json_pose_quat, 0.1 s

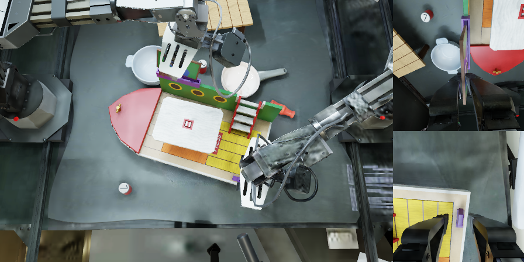R -206 -107 92, 1 -2 -100, -98 21 -1, 28. L 27 58 261, 16 9 -98, -94 30 -13, 2. Camera -313 20 825, 30 -1 -95, 0 -100 1
{"right": {"position": [-0.206, -0.107, 0.092], "rotation": [0.003, 0.628, -0.778, 0.009], "gripper": 0.028}, "left": {"position": [0.027, 0.058, 0.261], "rotation": [0.091, -0.590, 0.802, -0.012], "gripper": 0.002}}

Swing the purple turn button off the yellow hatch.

{"right": {"position": [-0.208, -0.103, 0.109], "rotation": [0.001, 0.627, -0.779, -0.002]}, "left": {"rotation": [0.091, -0.590, 0.802, -0.013], "gripper": 0.000}}
